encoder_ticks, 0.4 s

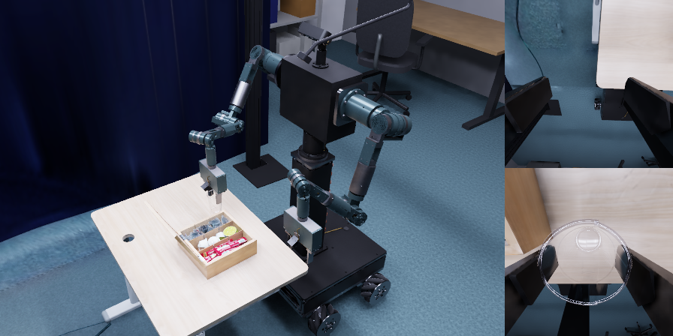R joints -52 103 65 -69 7 109 30, 481 -70 95, -2 1 -100, 0 -100 -1, 61. L joints -109 -87 102 -114 -8 134 -16, 418 434 146, -3 2 -100, 1 -100 -2, 80. Camera 1211 1300 1300, -46 -68 -56, -83 56 0
1452,3222,2788,1258,2129,3292,2389,61,813,1059,3204,746,1959,3569,1867,80

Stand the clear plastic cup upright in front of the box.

1459,3323,2637,1306,2155,3272,2567,60,813,1059,3204,746,1959,3569,1867,80
